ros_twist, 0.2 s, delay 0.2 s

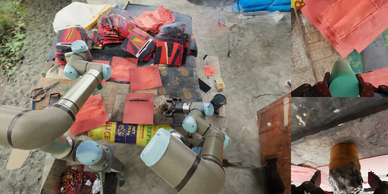R 340 -116 87, 32 70 -65, -91 41 0, 87. L 466 354 164, 0 0 -100, 28 96 0, 50. Camera -118 -14 1054, 48 3 -88, 6 -100 0

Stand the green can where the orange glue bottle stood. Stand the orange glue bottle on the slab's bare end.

right_twist: {linear: {x: -0.056, y: -0.129, z: 0.125}, angular: {x: 0.01, y: 0.01, z: 0.00}}
right_gripper: {position: 0.088}
left_twist: {linear: {x: 0.069, y: -0.219, z: 0.010}, angular: {x: -0.02, y: 0.02, z: -0.15}}
left_gripper: {position: 0.010}
